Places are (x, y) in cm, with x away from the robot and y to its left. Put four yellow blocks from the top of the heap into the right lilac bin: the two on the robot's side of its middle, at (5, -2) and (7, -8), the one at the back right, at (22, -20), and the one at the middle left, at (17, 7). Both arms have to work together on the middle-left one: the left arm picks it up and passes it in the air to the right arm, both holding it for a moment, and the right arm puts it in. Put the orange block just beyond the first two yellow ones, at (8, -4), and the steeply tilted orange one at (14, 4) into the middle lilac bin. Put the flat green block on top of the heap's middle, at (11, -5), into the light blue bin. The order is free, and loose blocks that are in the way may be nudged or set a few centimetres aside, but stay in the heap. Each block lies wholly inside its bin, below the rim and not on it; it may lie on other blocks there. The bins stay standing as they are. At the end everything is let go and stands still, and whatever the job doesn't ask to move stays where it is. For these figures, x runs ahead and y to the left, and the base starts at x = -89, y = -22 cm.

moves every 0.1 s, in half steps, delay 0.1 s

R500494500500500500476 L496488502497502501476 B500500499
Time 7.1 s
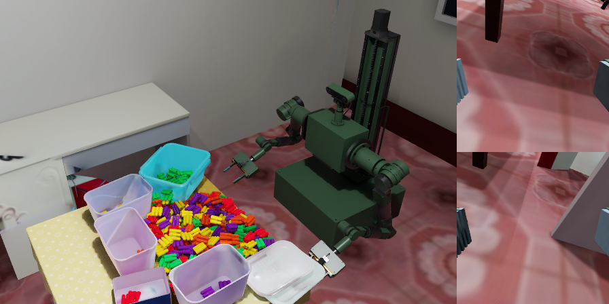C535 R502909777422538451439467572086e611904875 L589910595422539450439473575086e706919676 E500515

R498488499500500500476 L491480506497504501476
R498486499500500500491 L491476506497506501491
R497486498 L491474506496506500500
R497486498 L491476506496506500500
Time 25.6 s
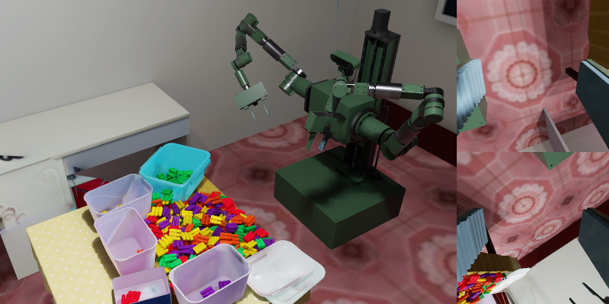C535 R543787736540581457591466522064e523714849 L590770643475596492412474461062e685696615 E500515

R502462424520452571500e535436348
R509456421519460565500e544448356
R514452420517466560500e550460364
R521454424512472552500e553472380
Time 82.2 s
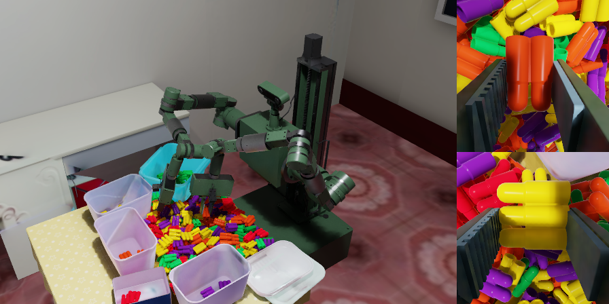C535 R433806597466594504498495600042e437739674 L479802583480597485406476475028e558700550 E500515

R501484498 L502484501
R500496500 L500496500
hold
hold
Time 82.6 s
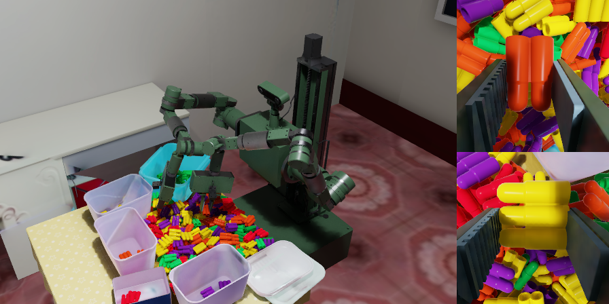C535 R434804596466594504498495600042e439738674 L479800583479597485406476475028e559699550 E500515

R503488499
R507476500
R508472498
R506482499
R500482500
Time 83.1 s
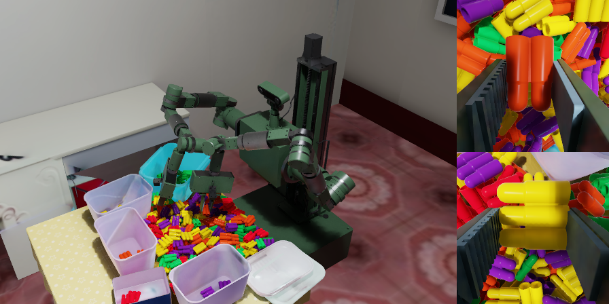C535 R435800596466594504498495600042e440736674 L479800583479597485406476475028e559699550 E500515

R497476501
R499472502
R499472502500502500490
R497472501
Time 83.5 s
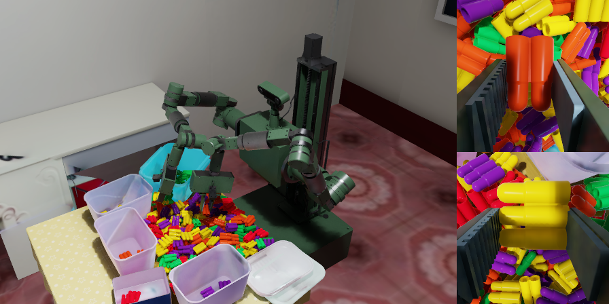C535 R434794597466594504499495600042e441734674 L479800583479597485406476475028e559699550 E500515

R499484502
R491490503494510498490 L491494496498504499490
R483486503489518495490 L481490489498510499490
R479484505490520493490 L477490487497510501490
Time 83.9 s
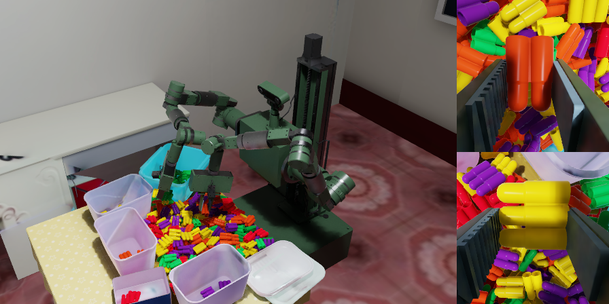C535 R433791597468595503505498600042e441732675 L477798582479597485405476479028e559699550 E500515

R486490503495512497490 L486496493
R486496503494508498490 L487494494499504502490
R481498504492512497490 L481490489499508502490
R475496505493514495490 L477490487498508499490
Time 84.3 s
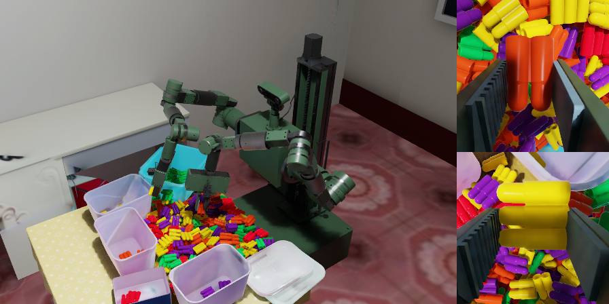C535 R430789598471596501515504599042e439732678 L474797580477596485405475484028e558701549 E500515

R477496506493514495490 L477492487498508499490
R481496504495512497490 L481492489499506502490
R479498505495512497490 L481492489499506502490
R477498506492512497490 L479492488497510501490
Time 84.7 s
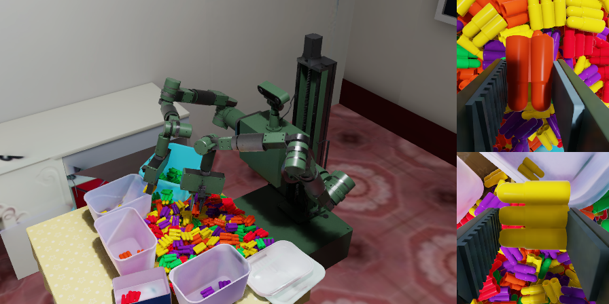C535 R425788598473596499525508597042e436732681 L469795577476596485404475490028e556702547 E500515

R475498505492514497490 L477492487497510501490
R475498505493514495490 L477490487497508501490
R478498504495510497490 L481492489498506499490
R477498506494512498490 L481494489498508499490
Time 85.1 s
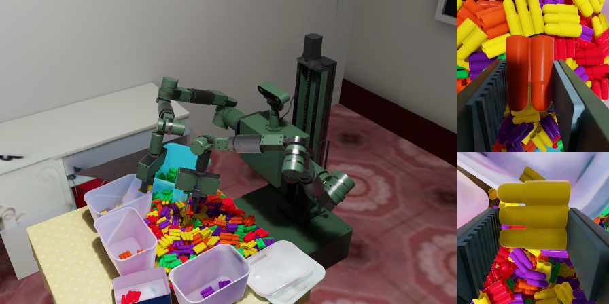C535 R420787599475597496534512593042e433732683 L464793574475596485403474497028e554704546 E500515

R475498505492514497490 L477492487499510502490
R472498505493514495490 L477492487499508502490
R475500505493514495490 L477492487497508501490
R479498505495512497490 L481492489497508501490
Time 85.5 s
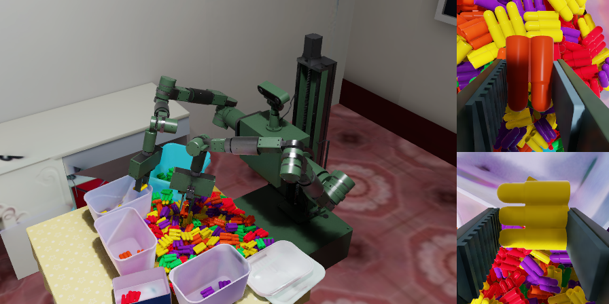C535 R415787600477597493544516588042e430732686 L460791572474595485404474504028e552706545 E500515

R477498506495510497490 L481494489497508501490
R475498505492512497490 L477494487497510501490
R475498505492514497490 L477492487497510501490
R474498506493514495490 L476492489497510501490
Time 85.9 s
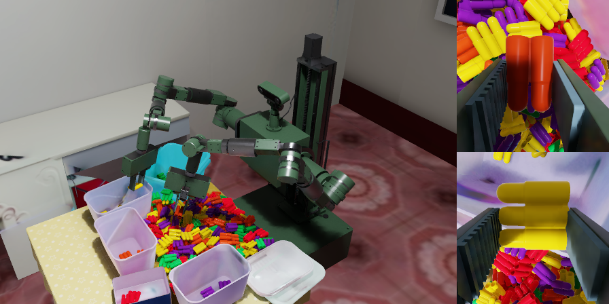C535 R410786601479597491553519583042e428733689 L455789569472595485404474512028e550708544 E500515

R477500506493512495490 L480494491500508500490
R481500504494512498490 L481496489500508500490
R483502503495512497490 L477494487497510501490
R483502503493514495490 L477494487497510501490
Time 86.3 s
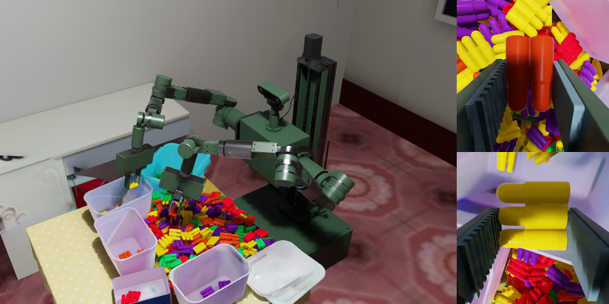C535 R406786602481597488561522576042e426734692 L450788566471595486406474520028e547710543 E500515

R482502505492514497490 L477494487497510501490
R482502505494512498490 L479494488497510501490
R485506504495510497490 L479496488497510501490
R488510504496510495490 L477496487497510501490
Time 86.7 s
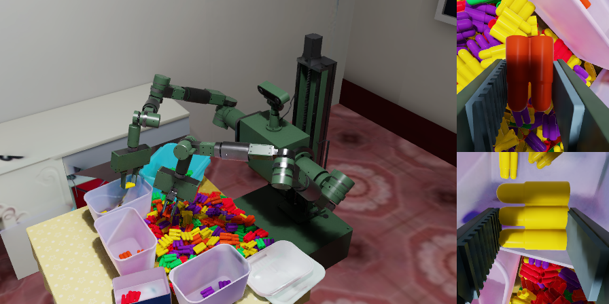C535 R402787602482597484569524569042e423734694 L445787564469594487408474528028e545713543 E500515

R487510505496512495490 L477496487497512501490
R488510504496510495490 L477496487497512501490
R488510504496508495490 L479496488497510501490
R491518503500504493490 L479496488497510501490
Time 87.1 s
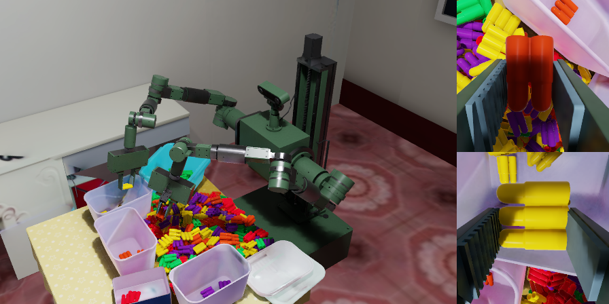C535 R400789603484597483575523562042e422736695 L441786561468594487411474537028e542716542 E500515

R492524504505502493490 L476498489497512501490
R492526504505500493490 L476498489497514501490
R492528504506498492490 L477498487497514501490
R492524504506500492490 L479498488497510501490
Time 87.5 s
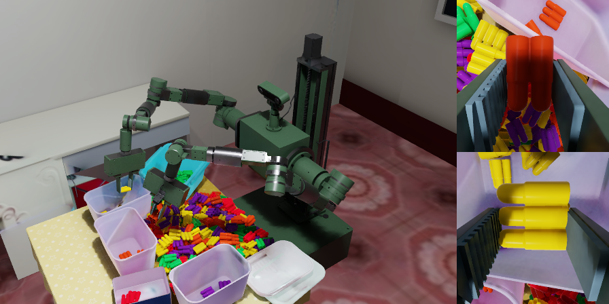C535 R397794604490598486576517562042e420739694 L435785558466593489415475547028e540719541 E500515

R498524503505500493490 L479500488497510501490
R501528503503500495490 L477502487497512501490
R502530504503500495490 L477502487497512501490
R501528503505500493490 L476500489497514501490
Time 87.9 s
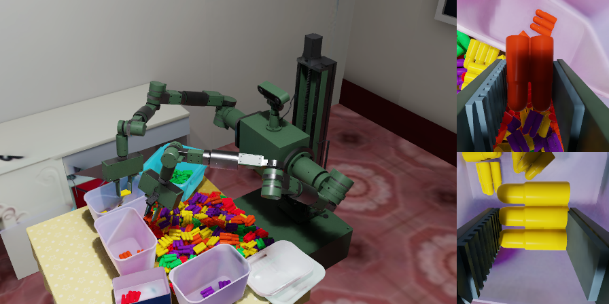C535 R398799605495599488577512563042e420743692 L431785556464593490420475555028e537722541 E500515

R501524503503498495490 L478500490497512501490
R502526504503498495490 L478504490497510501490
R502528504505500493490 L478506490497512501490
R503528502505500493490 L476508489497512501490
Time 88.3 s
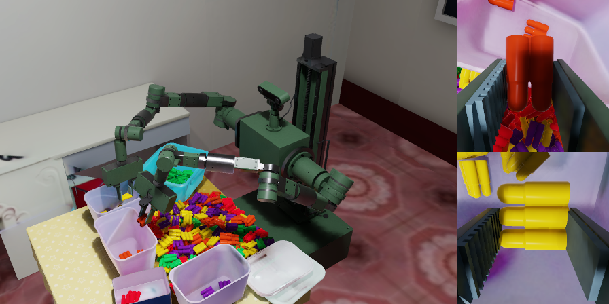C535 R398805605499600491577506563042e419746691 L426786553463592491426477563028e533726542 E500515

R503528502503500495490 L476506489497512501490
R503526502503500495490 L478506493497510501490
R503524502503498495490 L480510494499510502490
R503524502503498495490 L477514494499512502490
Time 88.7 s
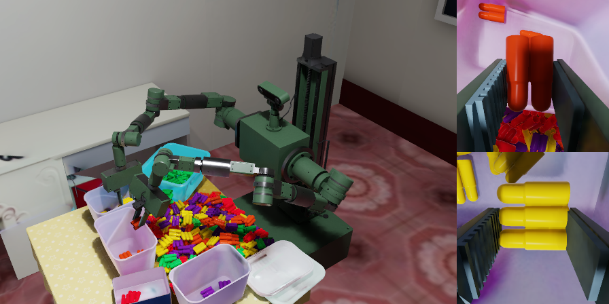C535 R398810605503600493577502564042e419749689 L421787551462592492432478570028e530730542 E500515

R503526502503500495490 L476516493497510501490
R503526502505500493490 L477516494497510501490
R503522502503500495490 L481512496497510501490
R503518502502500497490 L482514498
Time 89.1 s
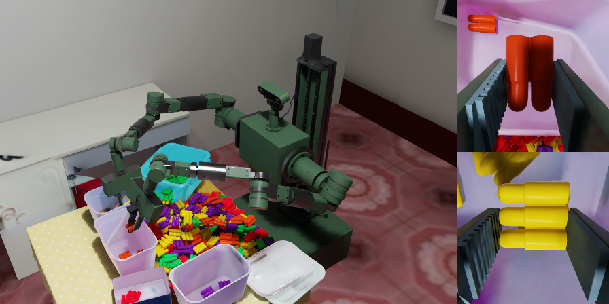C535 R399815606507600496577497564042e420752687 L416790550460592494438479576028e526734543 E500515

R501516503502500497490 L483520500502502501490
R502518501503500495490 L483522500
R503518502 L481520499502502501490
R503516502502498497490 L483518500
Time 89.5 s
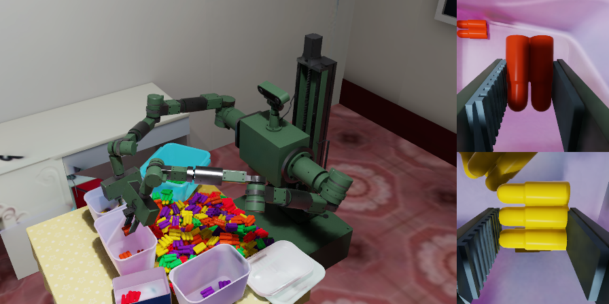C535 R399819606510600497577494564042e420754686 L412794550460591496440477577028e524738544 E500515

R501512503 L486522503502502501490
R502510501 L487524505
R502510501502500497490 L488524504502502501490
R502510501 L488522504
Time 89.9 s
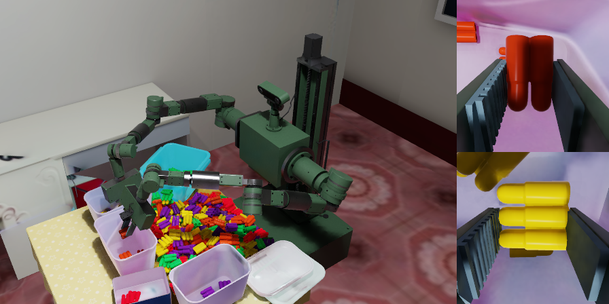C535 R400821606512599498576492564042e420756685 L409799551459591497442476577028e521742544 E500515

R502508501 L489520502502502501490
R499504502501500498514 L488522507
R499502502501500498512 L488524507502502501490
L490526508
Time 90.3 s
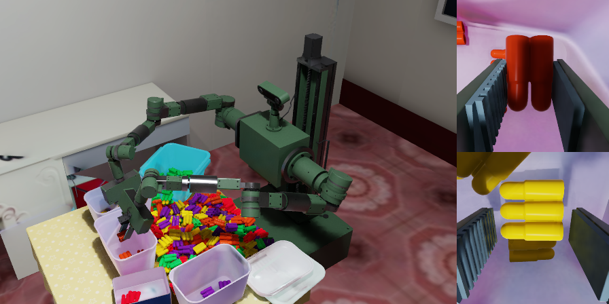C535 R400822606513599499576491564054e420757684 L407804552458591499443475578028e520746545 E500515

L491526506500502500490
L491520506
L489522505502502501490
L489524505
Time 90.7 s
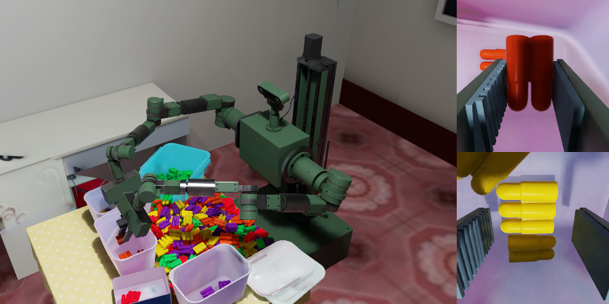C535 R400822606513599499576491564054e420757684 L405809553458591500444474579028e518749545 E500515

L491526506502502501490
L490526508
R498488499498500503500 L491524506
R497476498497500508500 L491524506502502501490
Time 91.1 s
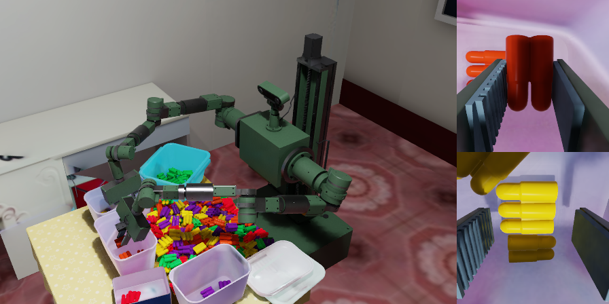C535 R400822606512599499576491565054e420756684 L403814554457590501445473579028e517752546 E500515

R497474498497500508500 L491522506
R496474499497502505500 L495516504
R496472499497502505500 L496508502
R497472498495500507500 L496506502500502500490
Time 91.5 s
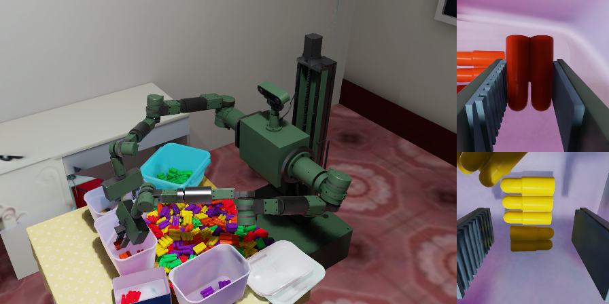C535 R400817606508600497577496564054e420753686 L401817555456590502446472579028e516755546 E500515

R497472498495500507500 L496508502
R494470498495500507500 L497508501
R496478499 L499504502
R497480501497500505500 L499500502500500500515
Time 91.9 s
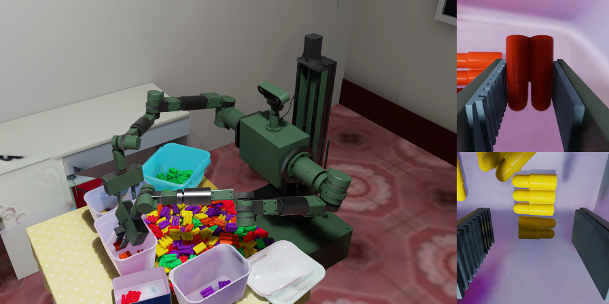C535 R399812605504600494577501564054e419750689 L401819555457590502447472580028e515756547 E500515

R497474498495500507500 L498500499500500500515
R497470498495502507500 L500500500500500500506
R497472498495502507500
R497472498495500507500
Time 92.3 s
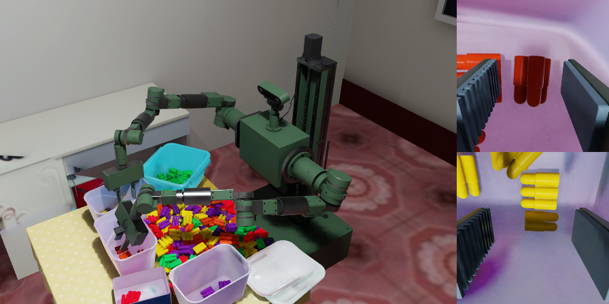C535 R399806605499600491577507564054e419747691 L400819555456590502447472580042e515756547 E500515

R497472498497500508500
R497470498497500508500
R498482499
R504484498497500505500
